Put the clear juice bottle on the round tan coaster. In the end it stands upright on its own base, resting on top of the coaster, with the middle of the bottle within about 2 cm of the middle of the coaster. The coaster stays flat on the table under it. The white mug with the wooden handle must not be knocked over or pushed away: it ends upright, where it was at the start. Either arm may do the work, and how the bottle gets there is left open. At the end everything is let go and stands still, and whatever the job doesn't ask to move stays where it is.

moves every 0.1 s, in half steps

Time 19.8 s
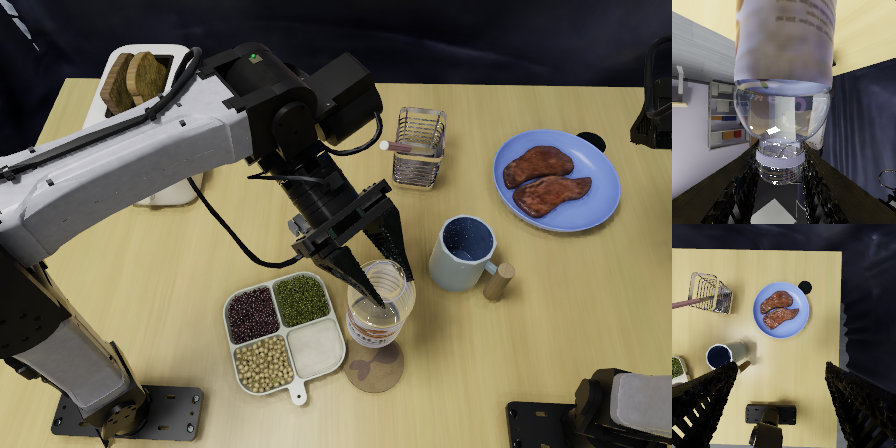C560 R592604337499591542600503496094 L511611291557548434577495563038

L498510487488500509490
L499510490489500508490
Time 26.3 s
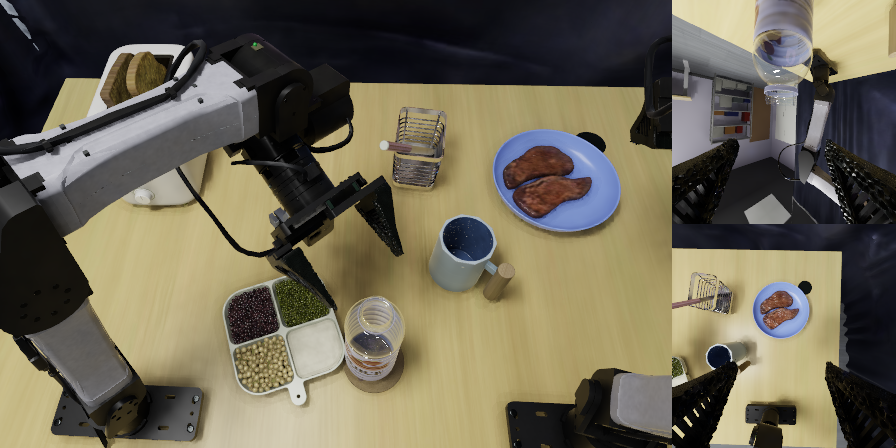C560 R592604337499591542600503496094 L504616297555546431578501563093

hold
hold
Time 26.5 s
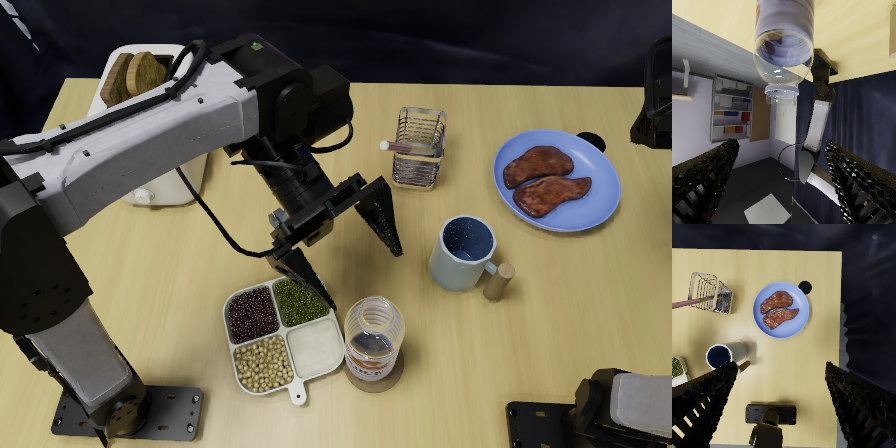C560 R592604337499591542600503496094 L504616297555546431578501563093

hold
hold
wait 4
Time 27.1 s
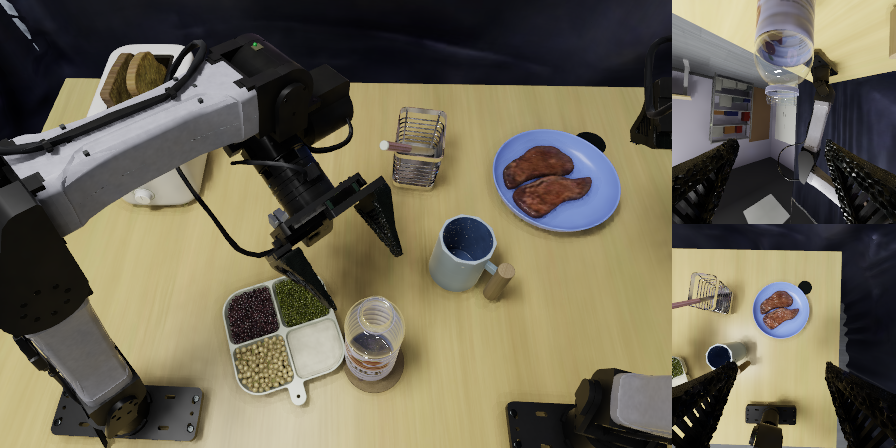C560 R592604337499591542600503496094 L504616297555546431578502563093

hold
hold
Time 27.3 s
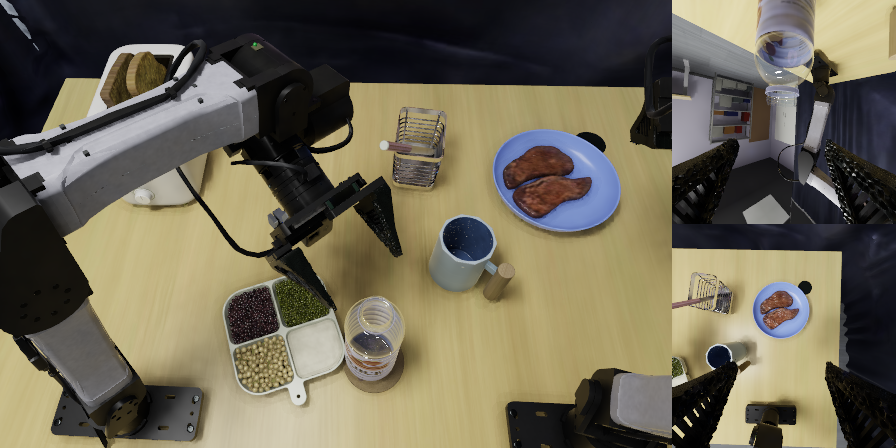C560 R592604337499591542600503496094 L504616297555547431578502563093

hold
hold
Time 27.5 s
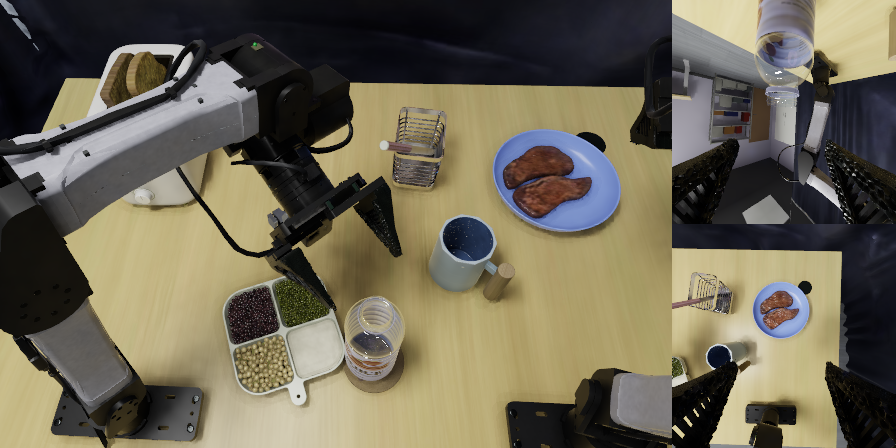C560 R592604337499591542600503496094 L504616297555547431578502563093

hold
hold
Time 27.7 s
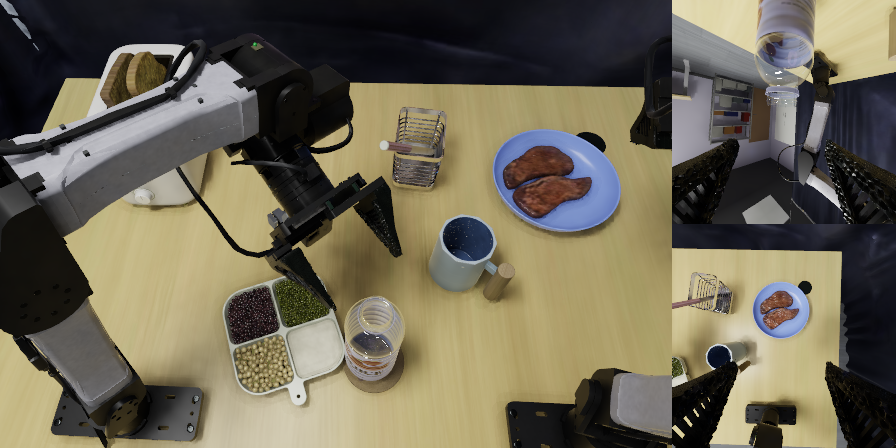C560 R592604337499591542600503496094 L504616297555547431578502563093

done
